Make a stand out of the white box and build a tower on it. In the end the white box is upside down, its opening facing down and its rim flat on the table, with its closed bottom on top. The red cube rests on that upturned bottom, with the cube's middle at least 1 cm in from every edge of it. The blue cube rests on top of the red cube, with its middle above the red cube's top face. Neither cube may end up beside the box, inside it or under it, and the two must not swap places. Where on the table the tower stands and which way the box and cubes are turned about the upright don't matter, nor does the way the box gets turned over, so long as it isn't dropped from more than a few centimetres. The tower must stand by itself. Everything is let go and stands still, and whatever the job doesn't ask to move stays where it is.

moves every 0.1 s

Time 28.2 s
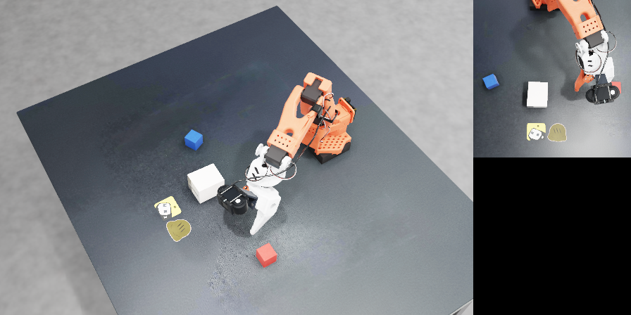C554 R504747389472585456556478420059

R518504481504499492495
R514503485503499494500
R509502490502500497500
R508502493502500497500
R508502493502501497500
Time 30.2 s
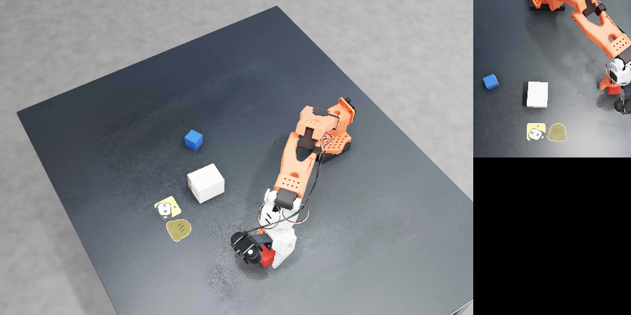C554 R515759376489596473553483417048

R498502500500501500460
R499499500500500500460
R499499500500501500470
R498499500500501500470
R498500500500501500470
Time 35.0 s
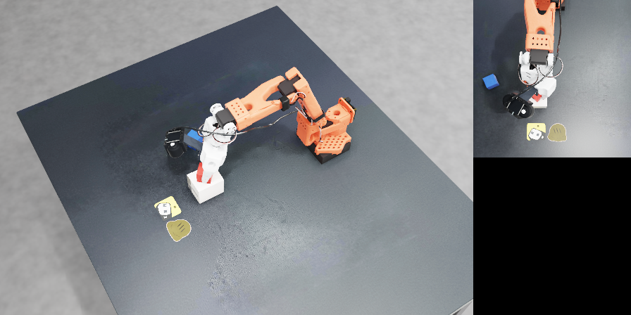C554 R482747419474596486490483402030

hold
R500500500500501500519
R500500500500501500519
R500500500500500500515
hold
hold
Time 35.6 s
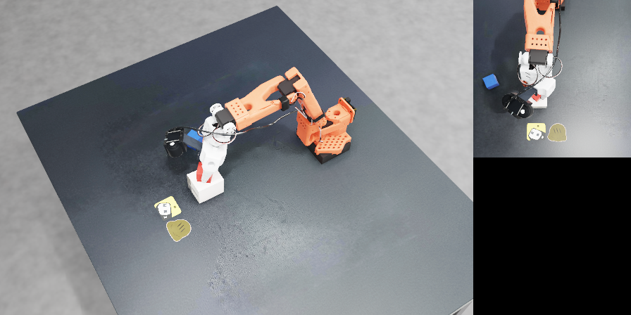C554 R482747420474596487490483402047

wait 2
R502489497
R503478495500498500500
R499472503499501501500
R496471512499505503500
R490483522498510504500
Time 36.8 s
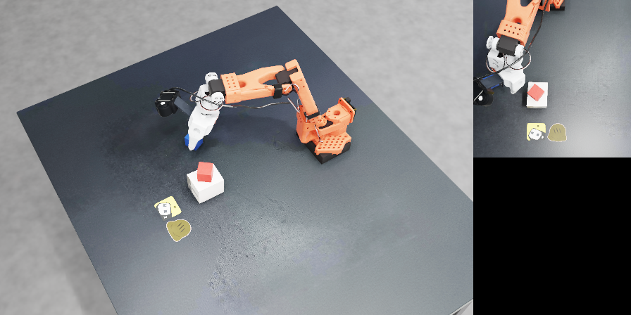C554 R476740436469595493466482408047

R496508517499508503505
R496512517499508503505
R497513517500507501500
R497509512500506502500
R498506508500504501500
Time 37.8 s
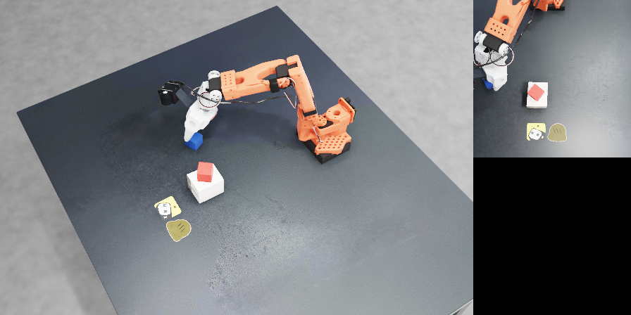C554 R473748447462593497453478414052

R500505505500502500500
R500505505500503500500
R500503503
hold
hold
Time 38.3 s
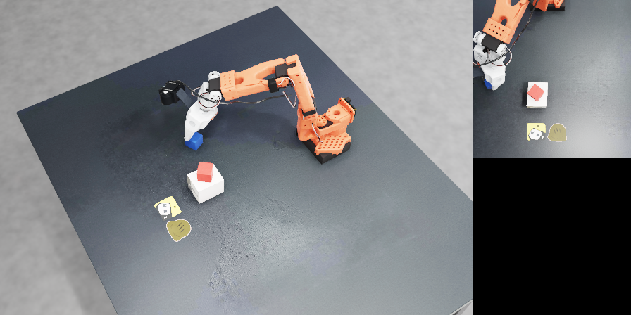C554 R473750449462593498451478415052

hold
R500504501500501498500
R501509501500501494500
R501514501500501491500
R499515501500502491500
R499516502500502492500
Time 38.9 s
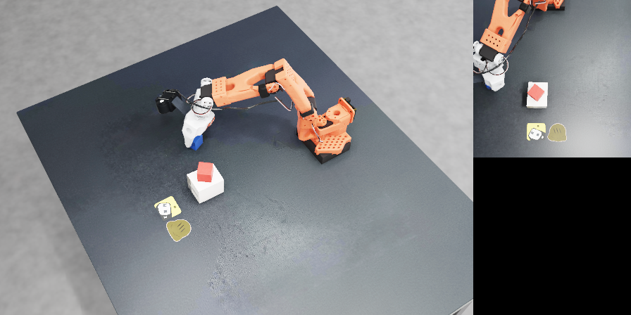C554 R474757449475597499447485417052

R498514502500501494500
R499507501500500497460
R499500500500500500460
R499498500500500500461
R499498500500500500472
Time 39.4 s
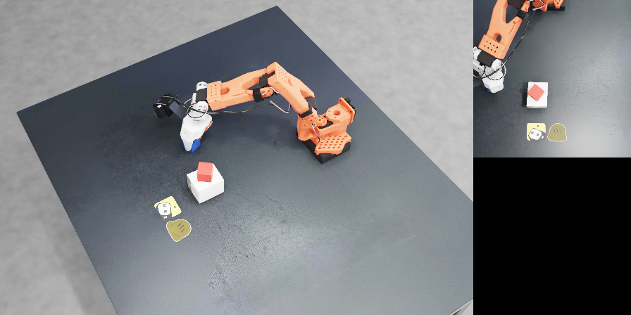C554 R474760450479598499446488417028

R499498500500500501472
R500499500500500500473
R500489500
R499479500
R498474500
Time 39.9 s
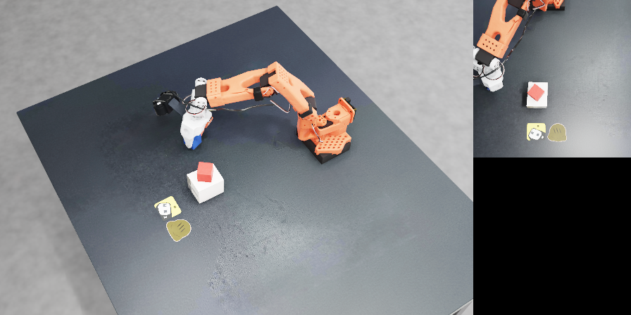C554 R474756450482598499445489417028

R497472500500500503490
R498484500
R498494500
R499498500
R499498500
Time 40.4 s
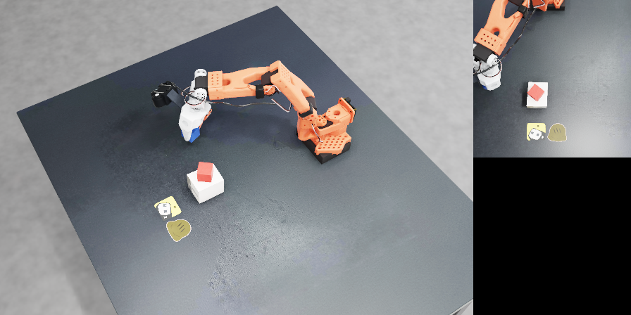C554 R474751450480598499446488417028

R499498500
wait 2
R500486494500497502490
R500474489500495504490
R500467477500489506490
R504468465500484505490
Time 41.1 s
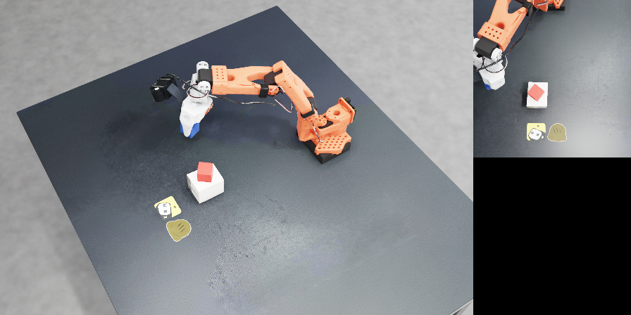C554 R474740444476597497453486413028

R506478463500483504490
R508490465500483502490
R507497475501487500490
R508498476501488500490
R509499475501487500490
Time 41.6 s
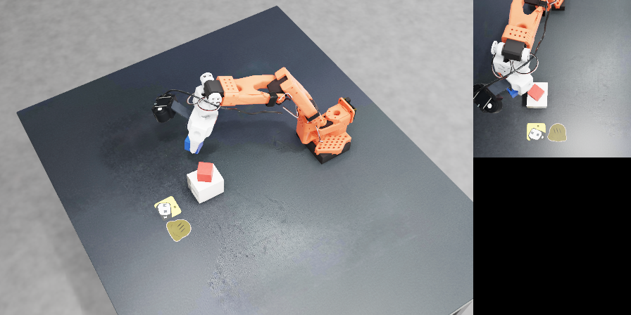C554 R478736429475597491476485404028

R510500476501487500490
R506500486501493499490
R506503488501494498490
R505506488501493499490
R506507489501493498490
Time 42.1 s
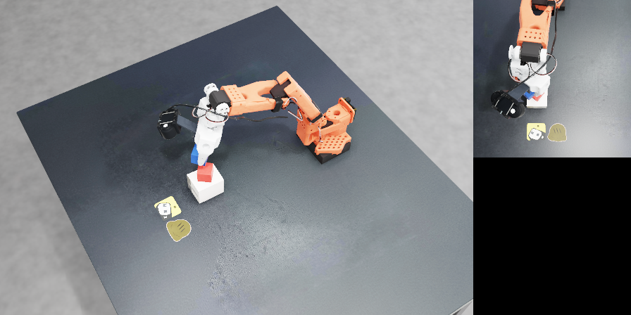C554 R481736422478597490487487402028

R505506491501495499490
R503505492501496499490
R502505496501497499490
R501506497
R502509497501498498490
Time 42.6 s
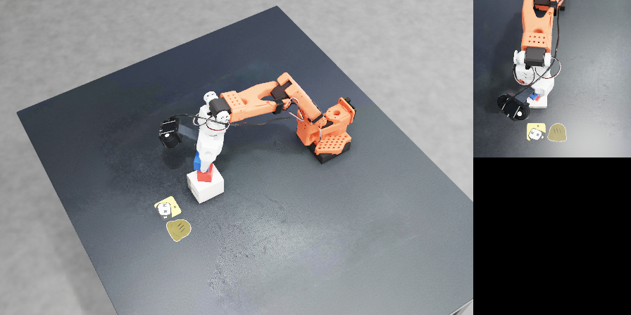C554 R482739421481598490490488401028

R501507497
R501504497
R501502497
R501502497
R501502497
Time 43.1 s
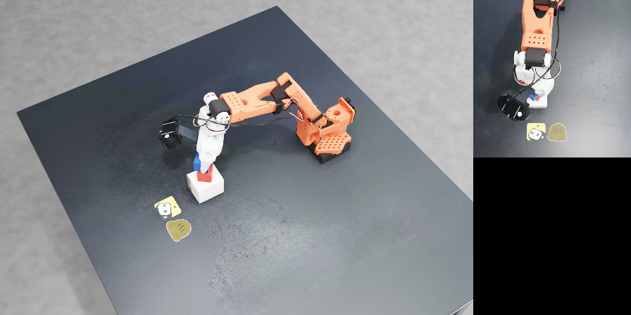C554 R482740421480598490490488401028

R501502497
R500501498
hold
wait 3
R500501500500500499521
R500501500500500499521
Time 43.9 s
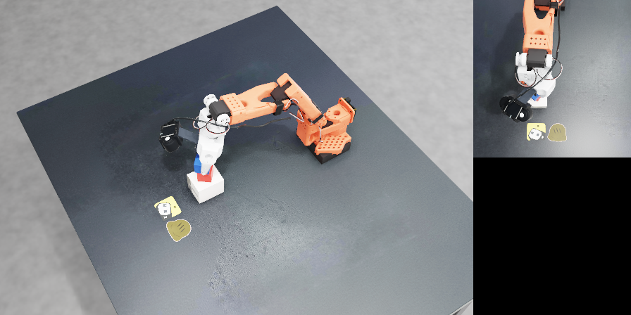C554 R482740420481598490491488401037

R501501500500500499517
R500499500
hold
hold
hold
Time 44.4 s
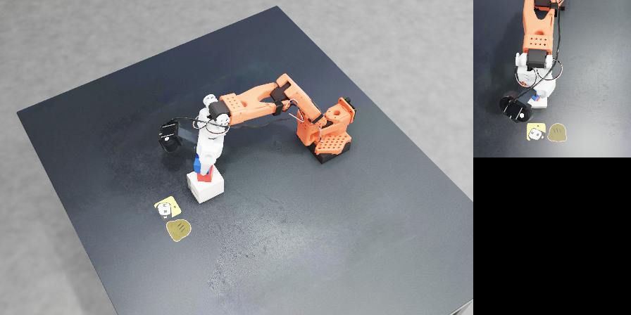C554 R482740420480598490491488401048

R502490498499499502500
R503479496497497505500
R509468498495497510500
R515462502493498513500
R518473506494499510500
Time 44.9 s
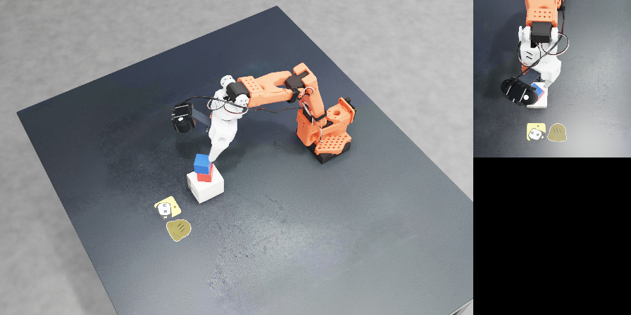C554 R487727420469594483497481402048

R519484509496500507500
R511492506498500503500
R502497501
hold
hold
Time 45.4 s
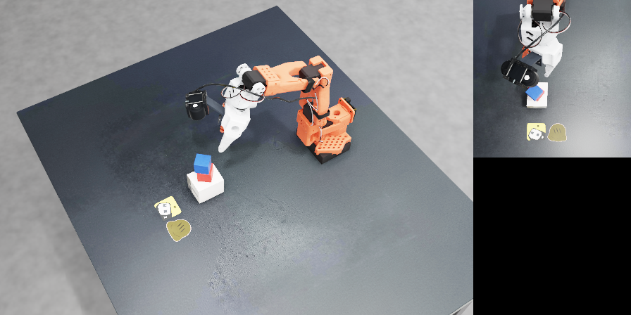C554 R491724422464591480498478402048

hold
hold
hold
hold
hold
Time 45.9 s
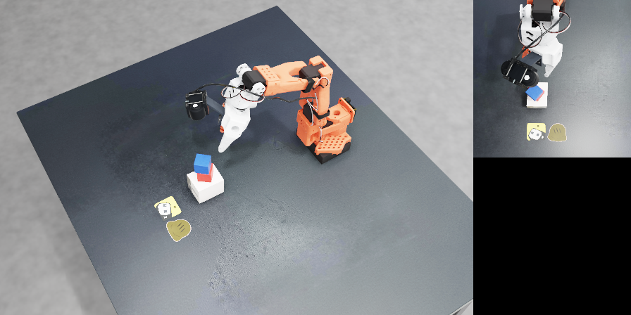C554 R491724422464591480498478402048

hold
hold
hold
hold
hold
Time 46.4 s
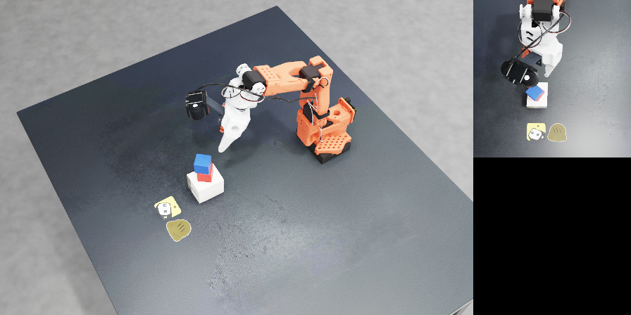C554 R491724422464591480498478402048

done
